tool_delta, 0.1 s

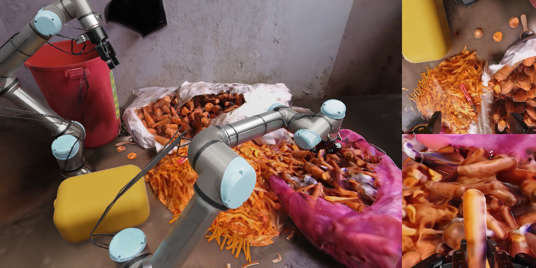R 526 727 801, 24 94 26, 94 -15 -32, 28. L -378 420 1040, 39 91 -16, -9 21 97, 87. Camera 982, 0 61 80, 100 0 0

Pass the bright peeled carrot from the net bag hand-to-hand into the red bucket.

R586383465510504469472 L500500500500500500500
